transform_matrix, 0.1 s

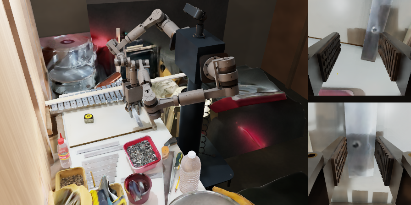R 319 -152 52, 0 0 -100, 100 0 0, 31. L 342 11 110, 1 0 -100, -98 -19 -1, 43. Camera 693 1300 1103, -28 -78 -56, -94 34 0
right matrix: -0.002 1.000 -0.005 0.319 1.000 0.002 -0.004 -0.152 -0.004 -0.005 -1.000 0.052; gripper: 0.031
left matrix: 0.192 -0.981 0.007 0.342 -0.981 -0.192 -0.004 0.011 0.005 -0.006 -1.000 0.110; gripper: 0.043

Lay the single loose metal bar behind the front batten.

right matrix: 0.002 1.000 -0.007 0.316 1.000 -0.002 -0.010 -0.156 -0.010 -0.007 -1.000 0.032; gripper: 0.000
left matrix: 0.481 -0.877 0.007 0.376 -0.877 -0.481 -0.003 0.034 0.006 -0.005 -1.000 0.108; gripper: 0.045
